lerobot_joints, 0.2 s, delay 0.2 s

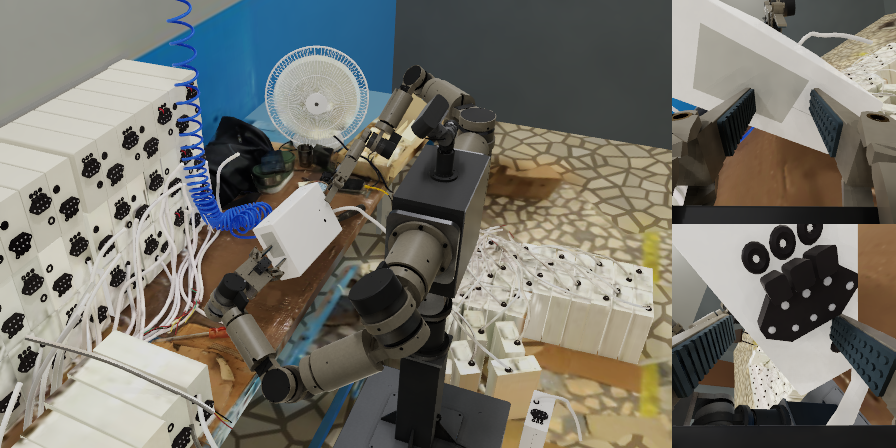R joints -1 48 132 101 39 31 -98, 393 -145 165, 9 93 -35, 53 -34 -78, 72. L joints 34 74 -51 -72 -112 65 94, 424 122 153, -1 -99 -16, -84 9 -53, 45. Camera -300 1452 1290, 31 -76 -56, -93 -38 0
{"right_j1.pos": -1.3, "right_j2.pos": 47.8, "right_j3.pos": 132.3, "right_j4.pos": 100.6, "right_j5.pos": 39.5, "right_j6.pos": 31.1, "right_j7.pos": -97.7, "right_grip.pos": 95, "left_j1.pos": 34.3, "left_j2.pos": 73.9, "left_j3.pos": -51.5, "left_j4.pos": -72.3, "left_j5.pos": -111.7, "left_j6.pos": 65.5, "left_j7.pos": 94.4, "left_grip.pos": 59}

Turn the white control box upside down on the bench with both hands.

{"right_j1.pos": 2.4, "right_j2.pos": 51.8, "right_j3.pos": 128.0, "right_j4.pos": 97.2, "right_j5.pos": 43.6, "right_j6.pos": 35.2, "right_j7.pos": -71.3, "right_grip.pos": 88, "left_j1.pos": 30.1, "left_j2.pos": 74.9, "left_j3.pos": -49.8, "left_j4.pos": -66.8, "left_j5.pos": -115.0, "left_j6.pos": 69.9, "left_j7.pos": 70.6, "left_grip.pos": 58}
